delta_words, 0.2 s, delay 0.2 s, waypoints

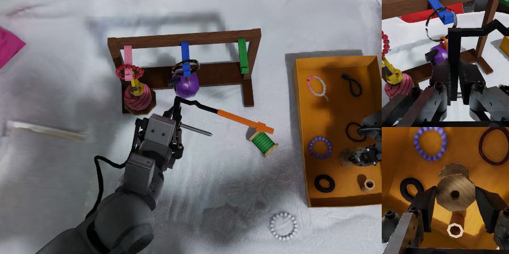R 387 1154 317, -22 97 14, 88 14 46, 45. L -29 990 367, 29 43 86, 95 0 -32, 12. Camera 1229, 0 95 32, 100 0 0

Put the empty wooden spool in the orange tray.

R right 2 up 3 away 2 tipaway 0 open 14 L right 0 tipaway 0 close 12
